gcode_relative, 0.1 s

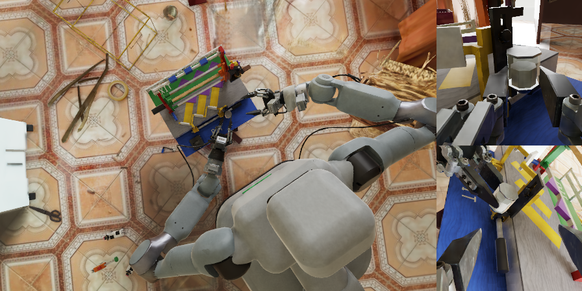R 345 -122 387, 40 82 -41, 82 -13 56, 70. L 354 -45 351, 65 -76 -5, -76 -65 0, 26. Camera 223 91 1533, 4 -3 -100, -56 -83 0

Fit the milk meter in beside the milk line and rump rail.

T1 G91 G1 X0.0 Y0.0 Z0.0 A0.0 B0.0 C0.0 S70.0
T2 G91 G1 X-0.5 Y0.5 Z-2.6 A0.1 B1.0 C0.0 S0.0
